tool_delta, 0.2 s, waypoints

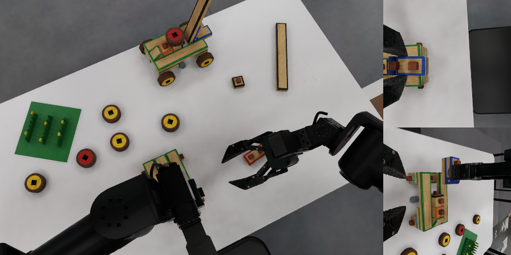R 87 876 174, -76 62 -21, -32 -7 94, 47. L -20 869 90, 1 100 1, -92 1 -38, 31. Camera 1004, 0 95 31, 100 0 0

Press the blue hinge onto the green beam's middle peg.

R460512469487503517501 L498501530498503495469
